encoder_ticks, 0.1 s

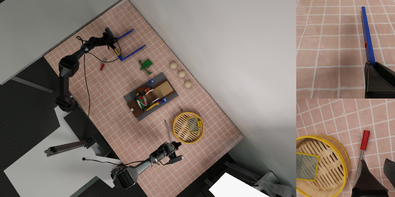R joints -6 102 -80 -11 62 104, 376 -382 130, 15 -19 -97, -95 25 -20, 33. L joints 27 133 -95 -66 26 85, 563 481 36, 75 -6 -66, -8 -100 0, 8. Camera 341 -178 1400, 9 11 -99, 78 -63 0
1979,3209,1141,1924,2758,3228,33,2354,3566,972,1295,2346,3017,8

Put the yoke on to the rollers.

1979,3209,1141,1924,2758,3228,33,2356,3553,972,1284,2360,3020,0
